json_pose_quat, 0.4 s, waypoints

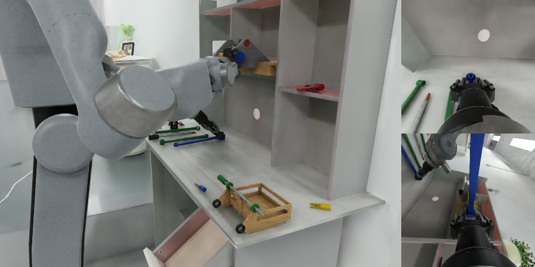R 542 3 370, 69 71 15, -21 0 98, 36. L 619 269 14, 72 6 -70, 7 -100 -1, 36. Camera 25 -881 410, 38 88 -28, 92 -40 0
{"right": {"position": [0.542, 0.003, 0.370], "rotation": [0.340, 0.198, 0.622, 0.677], "gripper": 0.036}, "left": {"position": [0.619, 0.269, 0.014], "rotation": [0.017, -0.920, -0.033, -0.390], "gripper": 0.036}}

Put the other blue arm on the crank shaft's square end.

{"right": {"gripper": 0.000}, "left": {"position": [0.589, 0.259, 0.152], "rotation": [-0.194, -0.889, -0.084, -0.405], "gripper": 0.000}}
